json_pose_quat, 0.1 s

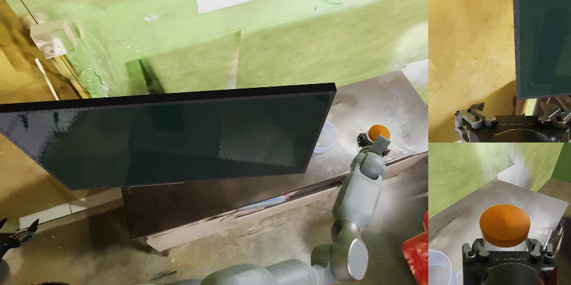R 404 -951 142, 49 -64 -60, -80 -60 0, 74. L 416 326 242, 77 -24 -59, -29 -96 1, 102. Camera 4 -190 1286, 43 -12 -89, -27 -96 0
{"right": {"position": [0.404, -0.951, 0.142], "rotation": [0.198, 0.801, -0.398, 0.401], "gripper": 0.074}, "left": {"position": [0.416, 0.326, 0.242], "rotation": [0.072, 0.881, -0.128, 0.449], "gripper": 0.102}}

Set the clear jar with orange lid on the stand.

{"right": {"position": [0.398, -0.957, 0.118], "rotation": [0.201, 0.798, -0.407, 0.397], "gripper": 0.033}}
